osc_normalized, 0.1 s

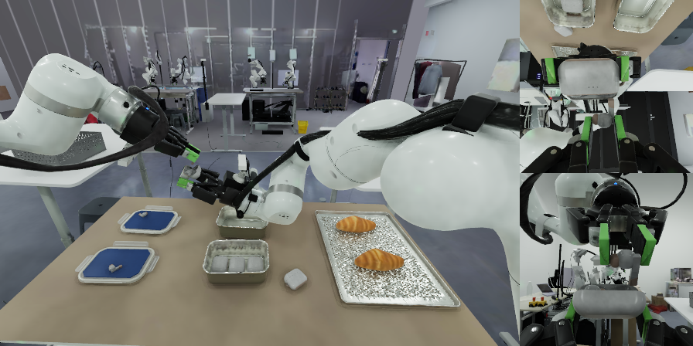R 463 165 296, -11 89 44, 99 13 0, 60. L 479 134 353, 10 -79 -61, 99 13 0, 23. Camera -83 -43 575, 90 0 -44, 1 -100 1

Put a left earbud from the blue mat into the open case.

[0.000, 0.000, 0.000, 0.000, 0.000, 0.000, 0.53, -0.001, 0.015, -0.020, -0.005, 0.000, 0.000, 1.00]
